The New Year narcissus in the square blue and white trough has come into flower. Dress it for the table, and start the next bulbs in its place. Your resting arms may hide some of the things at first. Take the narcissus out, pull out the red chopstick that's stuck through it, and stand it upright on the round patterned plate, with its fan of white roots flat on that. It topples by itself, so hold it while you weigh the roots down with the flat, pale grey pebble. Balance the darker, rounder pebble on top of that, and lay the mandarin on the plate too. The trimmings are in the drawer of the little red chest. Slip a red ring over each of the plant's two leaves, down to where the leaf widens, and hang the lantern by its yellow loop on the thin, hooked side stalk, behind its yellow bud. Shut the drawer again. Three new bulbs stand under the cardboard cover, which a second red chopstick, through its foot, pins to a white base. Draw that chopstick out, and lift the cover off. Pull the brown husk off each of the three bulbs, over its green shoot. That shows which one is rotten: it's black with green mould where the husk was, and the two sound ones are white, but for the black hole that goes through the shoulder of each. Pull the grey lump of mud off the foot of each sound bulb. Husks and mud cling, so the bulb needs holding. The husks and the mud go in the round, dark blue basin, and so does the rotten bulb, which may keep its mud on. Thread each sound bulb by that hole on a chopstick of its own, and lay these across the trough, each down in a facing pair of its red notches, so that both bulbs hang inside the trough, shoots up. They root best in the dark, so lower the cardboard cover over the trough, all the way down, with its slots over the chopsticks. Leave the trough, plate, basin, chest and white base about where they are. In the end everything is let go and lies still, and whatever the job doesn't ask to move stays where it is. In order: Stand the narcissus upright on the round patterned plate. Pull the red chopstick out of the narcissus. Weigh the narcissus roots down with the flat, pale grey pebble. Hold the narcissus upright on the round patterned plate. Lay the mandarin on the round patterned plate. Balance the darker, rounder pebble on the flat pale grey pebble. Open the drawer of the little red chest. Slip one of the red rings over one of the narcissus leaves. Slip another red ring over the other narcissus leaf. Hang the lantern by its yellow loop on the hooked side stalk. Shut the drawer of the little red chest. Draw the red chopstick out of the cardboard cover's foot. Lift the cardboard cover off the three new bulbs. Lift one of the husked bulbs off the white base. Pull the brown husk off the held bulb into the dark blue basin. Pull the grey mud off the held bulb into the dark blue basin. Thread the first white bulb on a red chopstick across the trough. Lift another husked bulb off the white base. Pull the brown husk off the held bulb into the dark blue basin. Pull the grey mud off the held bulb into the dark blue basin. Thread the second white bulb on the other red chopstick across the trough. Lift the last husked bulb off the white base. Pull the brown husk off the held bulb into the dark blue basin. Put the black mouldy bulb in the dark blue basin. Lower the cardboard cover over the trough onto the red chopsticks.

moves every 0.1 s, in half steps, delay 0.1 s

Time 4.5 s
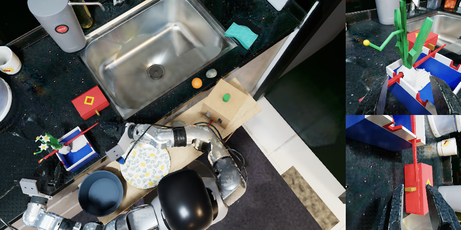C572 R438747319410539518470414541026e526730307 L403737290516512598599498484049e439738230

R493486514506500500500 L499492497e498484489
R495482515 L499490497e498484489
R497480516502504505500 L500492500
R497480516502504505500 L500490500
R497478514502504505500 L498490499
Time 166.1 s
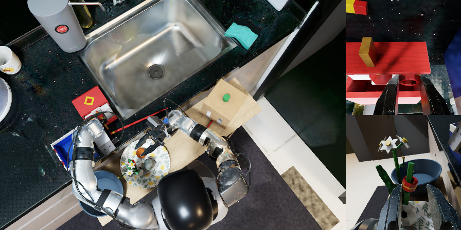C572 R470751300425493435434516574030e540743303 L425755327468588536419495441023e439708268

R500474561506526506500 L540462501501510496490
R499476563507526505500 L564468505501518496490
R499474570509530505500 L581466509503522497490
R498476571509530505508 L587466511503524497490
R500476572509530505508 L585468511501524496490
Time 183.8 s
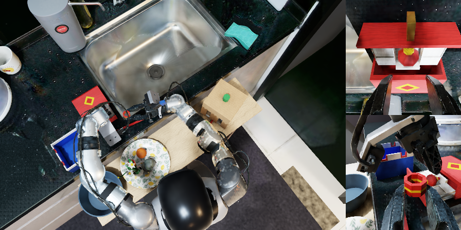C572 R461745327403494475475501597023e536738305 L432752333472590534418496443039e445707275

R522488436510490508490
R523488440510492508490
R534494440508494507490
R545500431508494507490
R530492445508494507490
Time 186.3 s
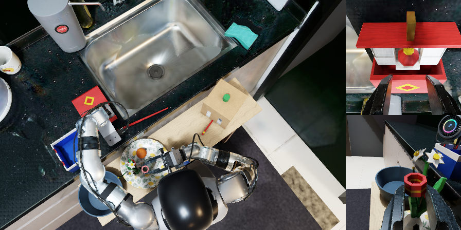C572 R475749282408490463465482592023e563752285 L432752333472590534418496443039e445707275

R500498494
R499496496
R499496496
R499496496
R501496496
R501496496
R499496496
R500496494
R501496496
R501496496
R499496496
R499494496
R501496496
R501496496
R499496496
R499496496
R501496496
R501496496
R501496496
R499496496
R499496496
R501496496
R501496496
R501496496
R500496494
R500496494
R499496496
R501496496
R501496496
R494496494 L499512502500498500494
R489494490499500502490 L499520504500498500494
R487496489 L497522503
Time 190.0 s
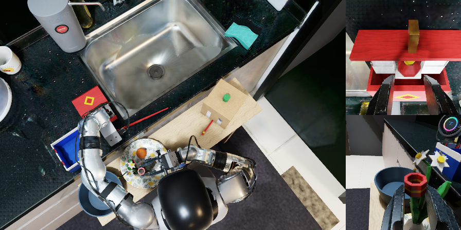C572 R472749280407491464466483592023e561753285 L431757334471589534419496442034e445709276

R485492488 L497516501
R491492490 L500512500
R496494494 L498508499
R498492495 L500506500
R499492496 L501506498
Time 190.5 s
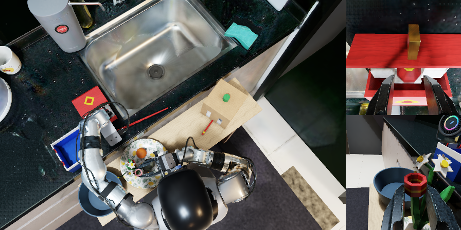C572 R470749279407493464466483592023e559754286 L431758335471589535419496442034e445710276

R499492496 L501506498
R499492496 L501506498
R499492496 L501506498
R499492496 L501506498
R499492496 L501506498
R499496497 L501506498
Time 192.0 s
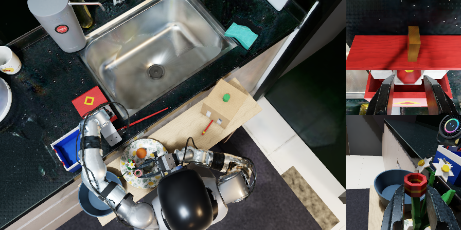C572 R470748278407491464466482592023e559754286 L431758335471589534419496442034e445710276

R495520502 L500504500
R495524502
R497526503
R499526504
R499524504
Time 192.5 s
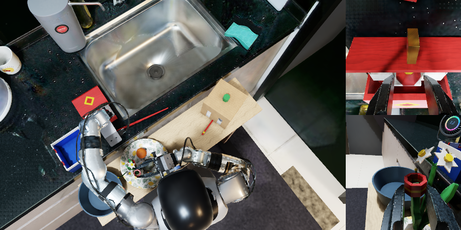C572 R469752279407492463465481592023e557755285 L431759334471590534419496442034e445710277

R499516502
R502516501 L500502500500500500466
R502518501 L500500500500500500466
R501520503 L500500500500500500474
R500520500 L502500501500500500474
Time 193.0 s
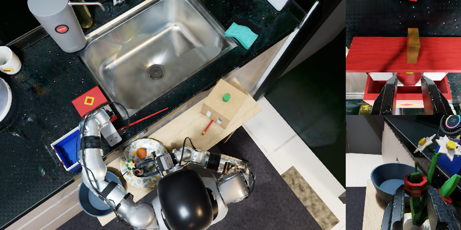C572 R468755280407492463465481592023e556755285 L431759335471589534419496441026e445710277

R502514501 L502500501500500500474
R503510499
R503506499
R503506499
R503506499
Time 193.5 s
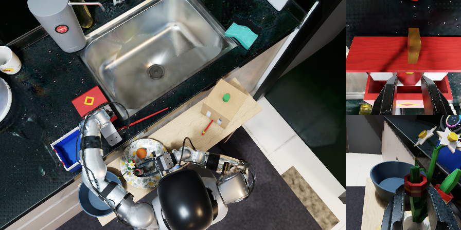C572 R468757280407492463465480592023e556755284 L431759335471589534419496441026e445710277

R503504499
R503504499
R503504499
R503504499
R503504499
R501504498
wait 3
R500502500499500497514
R500502500499500497507
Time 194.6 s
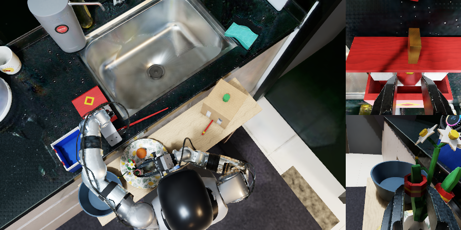C572 R468757280407492464465482592024e556755284 L431759335471589534419496441026e445710277

hold
hold
R501496498
hold
hold
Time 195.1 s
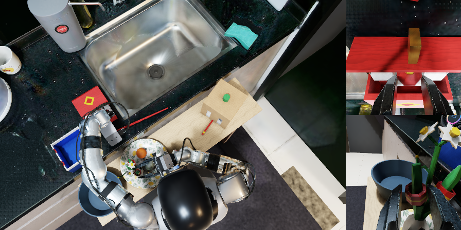C572 R468757280407493463465482592030e557755284 L431759335471589534419496441026e445710277

hold
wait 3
R516498508 L500490500
R531494513 L500480500
R541486521 L498472499
R541476523 L497468501
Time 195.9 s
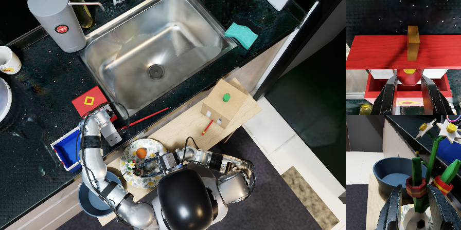C572 R473757281407494463465483592030e560754284 L431757334471590534419495442026e445709277

R539468528 L501454503
R537464534 L506442502503498497490
R523472525 L532444507513492488490
R510484514 L557454512521484478490
R500492506 L551472512517488481490
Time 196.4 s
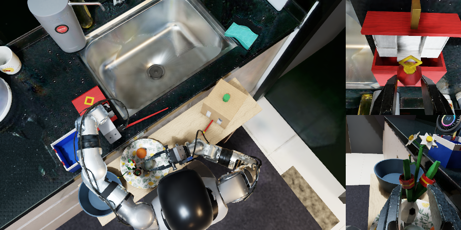C572 R479752286407492463465483592030e566751286 L434747335473589537422502437026e446706276

R501496504 L559480514518486479490
R501498504 L560482515521480478490
R501498504 L567480513524472473490
R500498506 L566478510525470471490
R500498506 L557478507525468471490
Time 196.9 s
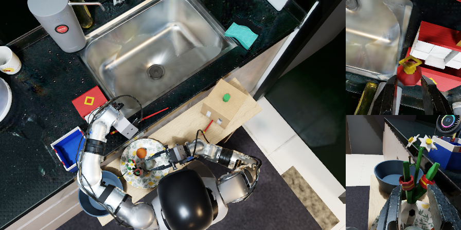C572 R479752286407492463465483592030e566751286 L449744338481587547437526427026e443707273

R500498506 L551480505524466473490
R500498506 L542480502523464472490
R501498504 L534480499523464472490
R501500504 L529480495523466472490
L524480493523466472490
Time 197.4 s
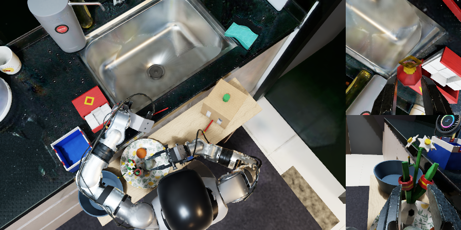C572 R479752286407492463465483592030e566751286 L457743337485583554461545420026e442709272

L518478491521468469490
L514478490522470467490
L510478489523472466490
L508478488523474464490
L505476487524478462490
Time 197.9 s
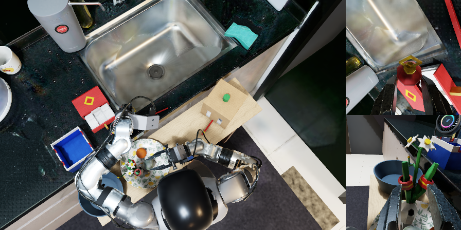C572 R479752286407492464465483592030e566751286 L460741334491579561492560421026e440712270

L501474485524480462490
L496472482524482462490
L497472480525484460490
L492472474525486460490
L489472471523486459490
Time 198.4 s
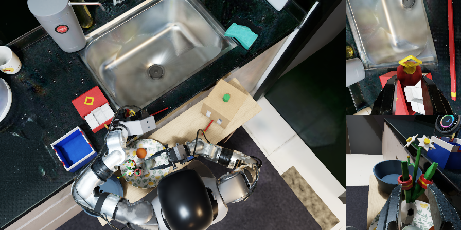C572 R479752287407492464465483592030e566751286 L460740329505572569523567429026e436719262

L483468464523488459490
L480468461523490459490
L472468448519490458490
L469464443518492460490
L464464434513492464490
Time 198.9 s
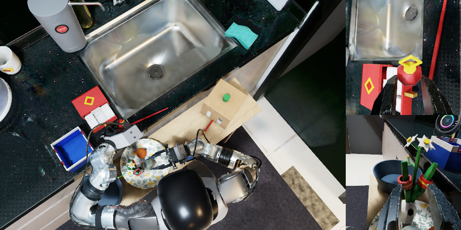C572 R479752287407492464465483592030e566751286 L455740318520563575553558437026e434728247

L461460436511494470490
L464464439506496477490
L463474436501496479490
L462486432494496481490
L460494427491498482490
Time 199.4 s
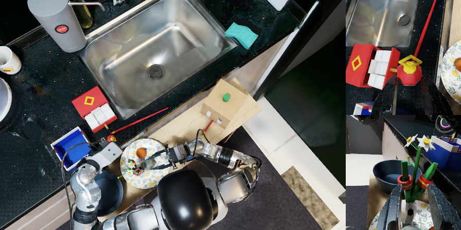C572 R479752287407492464465483592030e566751286 L449737303532559574567542438026e437733232

L470492451494498492490
L473504450493498495490
L479518440487502493490
L475528426482502490490
L481516451489500494490e515486458
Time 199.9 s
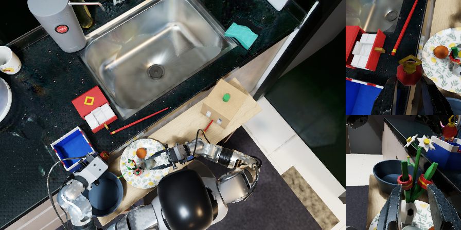C572 R479752287407492464465483592030e566751286 L444740289540560569570528434026e441736223

L489524454489502496490e518486453
L504534446487508493490
L508540441488508492490
L504530457491506497490
L504528465491506501490e518484468
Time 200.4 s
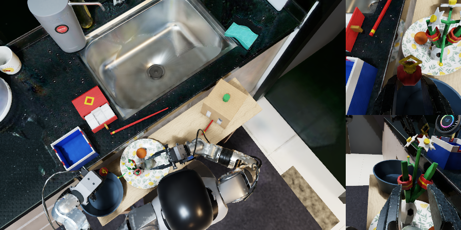C572 R479752287407492464465483592030e566751286 L444747278547563562570517431026e446737215

L506530470491506501490e516476467
L514528473494508498490
L510518482498506499490
L510520482494506498490
L508520482492504499490e507472479
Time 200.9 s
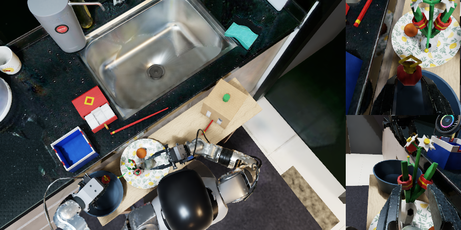C572 R479752287407492464465483592030e566751286 L445752273549564559568514428026e449735210

L508520482494504500490e506466477
L509514486496504499490
L508510490
L508514488496504499490
L507512487494502498490e502468488
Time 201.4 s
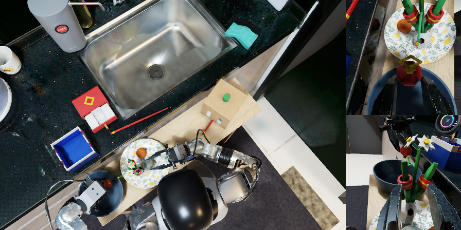C572 R479752287407492464465483592030e566751286 L446754271550564558567513427026e450732208

L503510491494502500490e497468490
L503502497
hold
L503502497
L503502497
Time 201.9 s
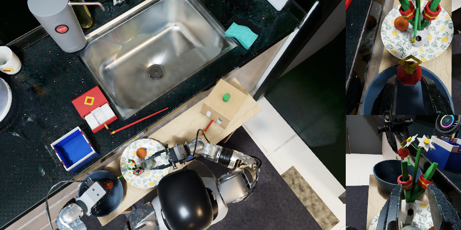C572 R479752287407492464465483592030e566751286 L446755270551566556567512426027e450729206

L503502497
L503502497
L503502497
L504502495
L503502497
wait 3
L509508505
L513514511
L514514509
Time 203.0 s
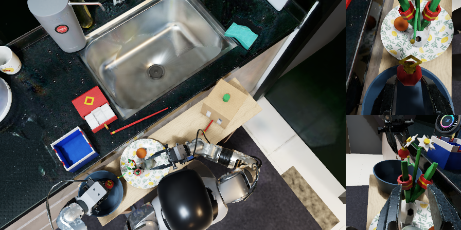C572 R479752287407492464465483592030e566751286 L448756271551565556566511426027e450728206

L512514508
L510514508e496484501
L510516508e494482500
L510512508
L511506510
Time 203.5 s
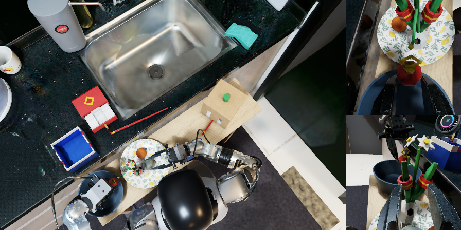C572 R479752287407492464465483592030e566751286 L450759273550566555566511426027e450727207

L511506510
L508506507
L506504502
hold
hold
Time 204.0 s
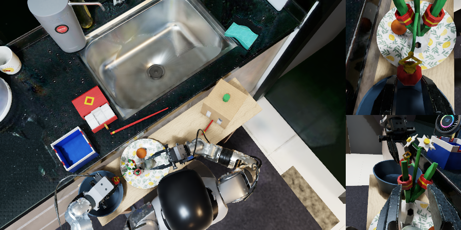C572 R479752287407492464465483592030e566751286 L451760274551566555566511426027e449727207

hold
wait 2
L503502503
L506502506
L508504507
L508504507
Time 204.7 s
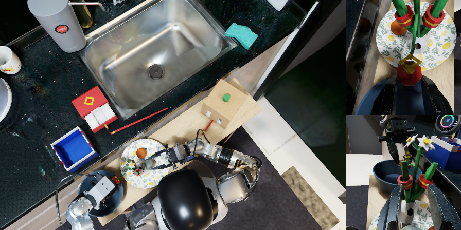C572 R479752287407492464465483592030e566751286 L452760275551566555567511426027e449727207

L508506507
L508508507
L509508505
L509510505
L507510505
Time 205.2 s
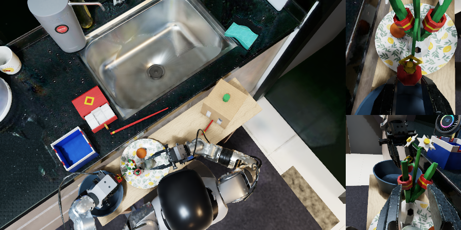C572 R479752287407492464465483592030e566751286 L454762276551566556567510426027e449727208

L507512505
L504510501
L502506501
hold
hold
